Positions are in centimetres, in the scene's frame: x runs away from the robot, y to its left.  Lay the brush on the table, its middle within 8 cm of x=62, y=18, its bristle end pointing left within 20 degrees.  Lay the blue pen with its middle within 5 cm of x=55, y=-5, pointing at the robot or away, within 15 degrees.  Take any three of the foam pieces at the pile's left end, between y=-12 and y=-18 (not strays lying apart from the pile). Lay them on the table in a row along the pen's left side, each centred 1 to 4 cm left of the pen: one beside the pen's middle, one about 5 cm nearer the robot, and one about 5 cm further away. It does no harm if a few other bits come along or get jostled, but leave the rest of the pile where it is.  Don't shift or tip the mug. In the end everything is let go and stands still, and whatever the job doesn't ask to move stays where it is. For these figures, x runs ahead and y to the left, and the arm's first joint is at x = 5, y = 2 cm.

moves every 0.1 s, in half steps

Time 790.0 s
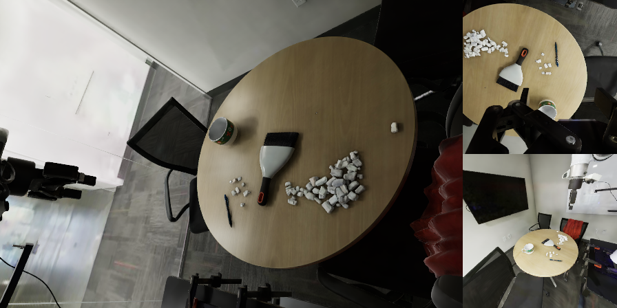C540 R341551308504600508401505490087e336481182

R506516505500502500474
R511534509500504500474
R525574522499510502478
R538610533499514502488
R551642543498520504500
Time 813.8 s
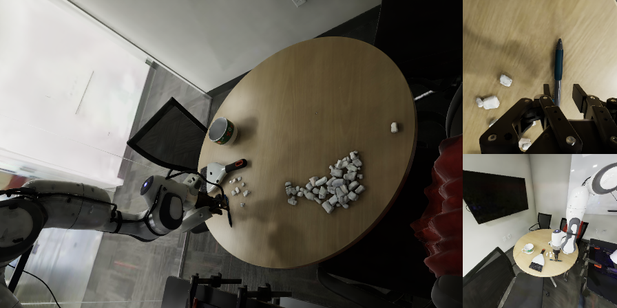C540 R326681326499600499403499476036e334516276

R501532507
R501516507
R504506506
R503500503
R503498503
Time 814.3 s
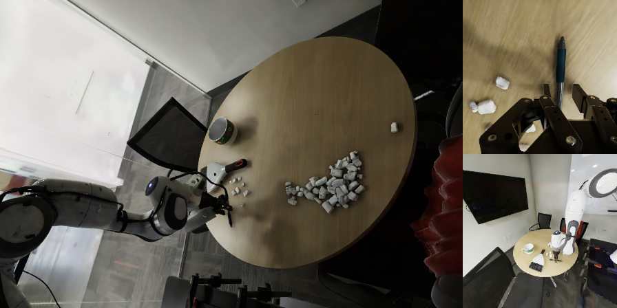C540 R326684326499600499403499476036e334520277

hold
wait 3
R503500499501498498464
R503500499501498498464
R503498499501498498468
R503498497501500498478
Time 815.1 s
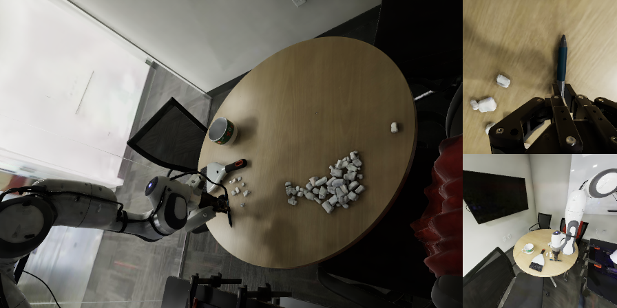C540 R326684327499600500403499475011e334520277

R502498496501500498487
R502498496500500500490
R500488496500500500490
R500478496500500500490
R500456496
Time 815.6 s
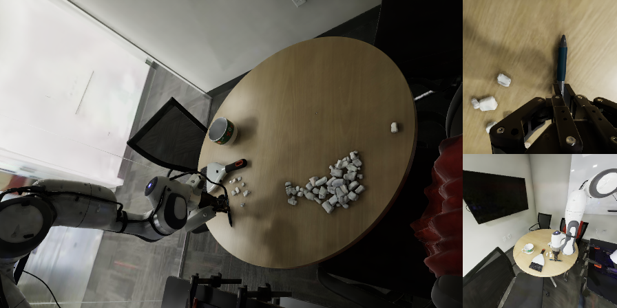C540 R326684327500600500403500475010e333519277

R500434496
R501426494
R501426487
R501444483
R501462478494500499490
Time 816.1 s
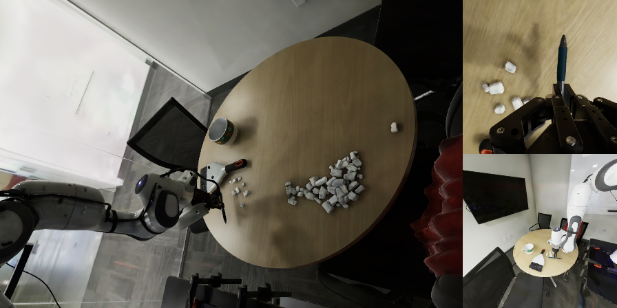C540 R326675329500600503403501475010e333513273

R500476480494500499490
R500484480494500499490
R501488483494500499490
R500486485494502499490
R501486489
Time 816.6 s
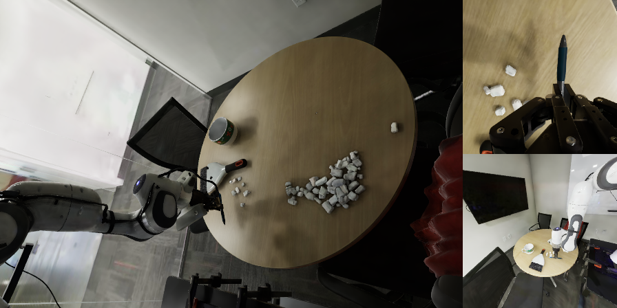C540 R326674327500600501403500475010e333511272

R501488494
R500492496
hold
hold
R497504501
